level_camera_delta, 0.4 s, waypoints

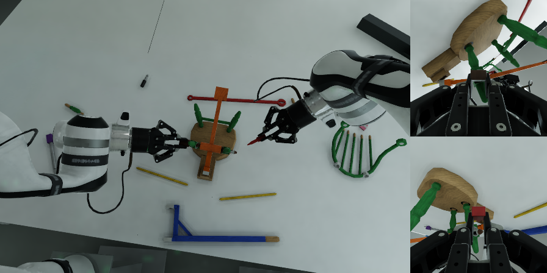R 196 645 326, -64 75 -17, 45 19 -87, 15. L -65 652 305, 91 39 12, 16 -62 77, 22. Camera 756, 1 89 45, 100 -1 0

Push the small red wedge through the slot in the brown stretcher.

R474493527512457481485 L500500500500500500478
